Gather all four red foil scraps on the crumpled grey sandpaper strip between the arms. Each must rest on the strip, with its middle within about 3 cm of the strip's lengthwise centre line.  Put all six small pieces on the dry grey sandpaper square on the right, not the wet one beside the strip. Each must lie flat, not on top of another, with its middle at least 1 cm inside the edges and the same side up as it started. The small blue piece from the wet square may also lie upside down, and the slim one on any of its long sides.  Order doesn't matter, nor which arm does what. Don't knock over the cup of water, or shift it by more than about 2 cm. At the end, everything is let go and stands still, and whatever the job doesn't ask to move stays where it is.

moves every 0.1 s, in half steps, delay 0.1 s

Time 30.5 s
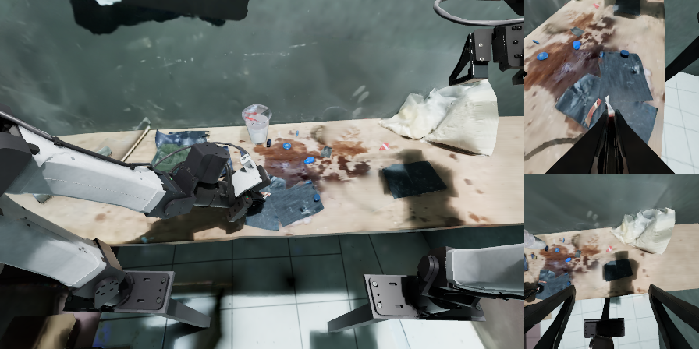C555 R590564343503587549600500496098 L497634328572565526533501406010

L478540489495496512500
L478540489495496512500
L481534490494498510500
L487520493497498506500
L494508497
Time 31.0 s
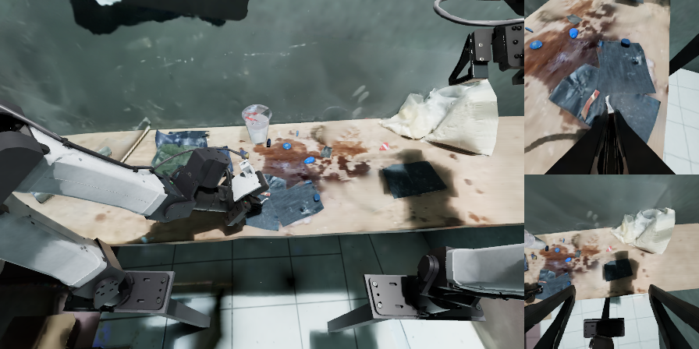C555 R590564343503587549600500496098 L495638327569568525534500406010

L496506497
L499504498
L499502498
hold
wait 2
L500498500500500500532
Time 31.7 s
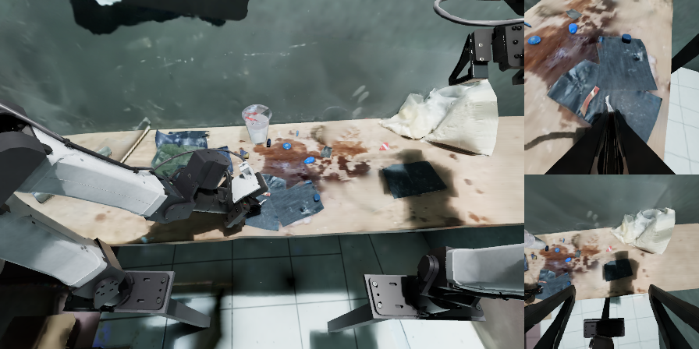C555 R590564343503587549600500496098 L494639327568569525535500406010

L500498500500500500532
L500498500500500500519
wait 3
L500486500
L500474500
L476454497496496500500
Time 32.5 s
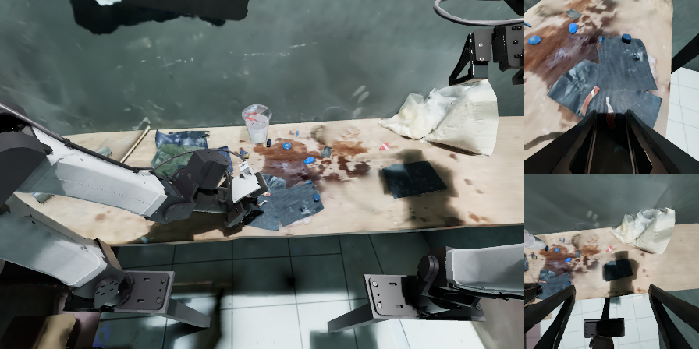C555 R590564343503587549600500496098 L494639327568569525535500406041

L453434496490492498500
L411438490470476500500
L377460481447460503500
L360494465427448507500
L359514447413440507500
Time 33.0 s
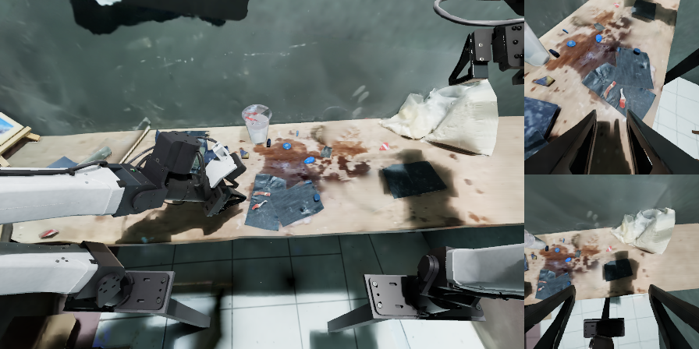C555 R590564343503587549600500496098 L478626330564570532553490416041

L363522441408434505500
L369514440409430503500
L374504444417426501500
L379494446423424500500
L381492445428422500500
